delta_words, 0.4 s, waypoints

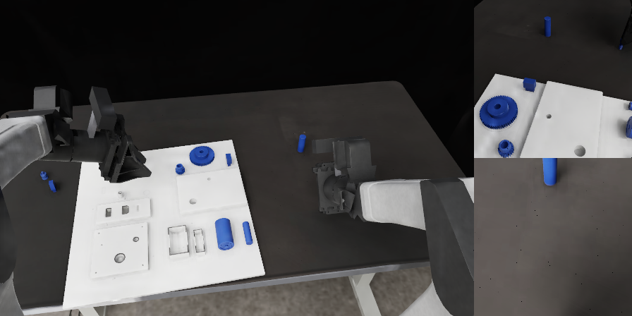R 188 677 495, -10 71 70, 99 1 13, 10. L -194 574 512, 81 46 35, 41 -3 -91, 38. Camera 707, 0 73 68, 100 1 0

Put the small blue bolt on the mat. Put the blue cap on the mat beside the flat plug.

R tipaway 0 close 10 L right 48 up 2 near 28 tipaway 2 cw 16 tipright 3 close 1
